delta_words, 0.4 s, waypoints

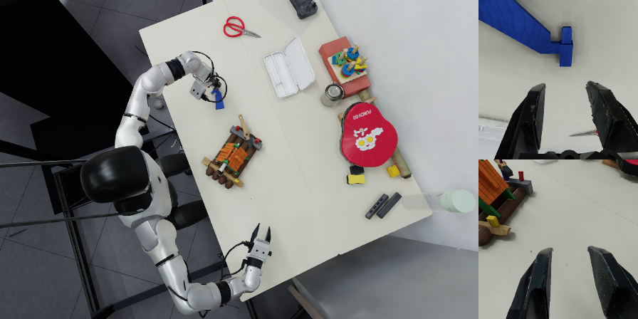R 83 920 -62, 28 37 89, 95 0 -30, 31. L -95 980 494, 17 96 22, -74 -3 67, 37. Camera 1040, 0 98 19, 100 0 0

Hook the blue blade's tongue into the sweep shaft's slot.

R right 0 tipaway 0 open 1 L right 4 down 42 away 6 close 4
